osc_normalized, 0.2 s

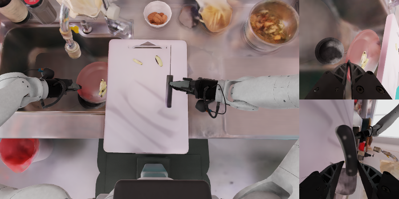R 361 -59 91, 22 91 -34, -3 36 93, 37. L 382 317 -16, 26 -51 -82, 20 -80 57, 3. Camera 140 11 861, 21 1 -98, 1 -100 -1

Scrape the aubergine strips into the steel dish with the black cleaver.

[-0.006, -0.006, -0.056, 0.000, 0.000, 0.000, 1.00, 0.054, -0.003, 0.004, 0.000, 0.000, 0.000, 1.00]
